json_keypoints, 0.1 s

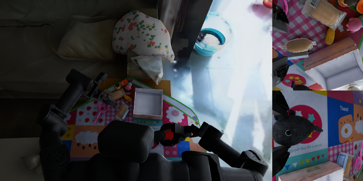R 264 -183 38, 4 71 -70, 100 -5 1, 62. L 442 117 92, -16 -58 -80, -49 -65 58, 53. Camera -39 -16 1307, 44 -1 -90, 1 -100 1
{"right": {"points": [258.1, -268.6, 121.7, 222.7, -181.0, 37.2, 304.3, -185.5, 37.9]}, "left": {"points": [461.6, 187.1, 187.2, 424.4, 93.5, 112.6, 459.7, 141.0, 70.7]}}

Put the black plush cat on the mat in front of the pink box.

{"right": {"points": [257.0, -269.2, 113.7, 241.4, -182.7, 29.5, 282.1, -184.8, 29.7]}, "left": {"points": [463.6, 186.7, 183.3, 428.7, 91.4, 109.8, 460.7, 140.0, 67.0]}}
